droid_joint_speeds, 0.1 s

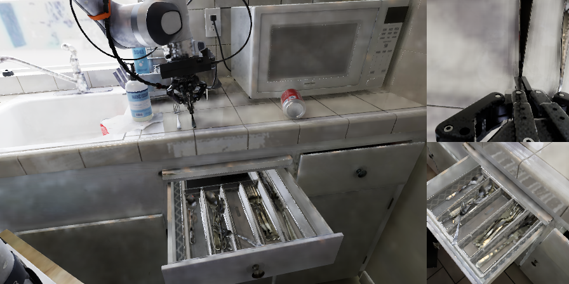R joints 16 10 -15 -121 -1 138 -37, 595 5 24, 11 -5 -99, -60 80 -11, 4. Camera 13 -414 311, 75 44 -50, 48 -87 -4

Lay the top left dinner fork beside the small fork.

[0.01, -0.03, 0.00, -0.01, -0.03, -0.05, 0.03, 0.98]
